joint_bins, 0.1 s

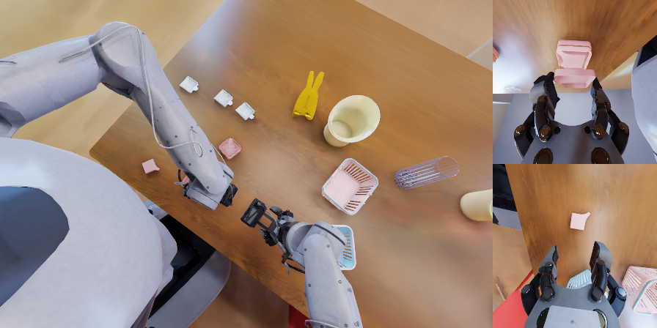R joints -25 -23 2 -111 -49 -46 35, 289 -185 101, -8 41 -91, 98 20 0, 65. L joints 11 -84 25 -96 12 25 -87, 197 77 72, -14 40 -91, -95 -32 0, 62. Camera 223 -144 847, 18 18 -97, 73 -68 1

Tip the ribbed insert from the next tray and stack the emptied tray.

128 128 128 128 128 128 128 139 131 126 130 132 129 127 130 102
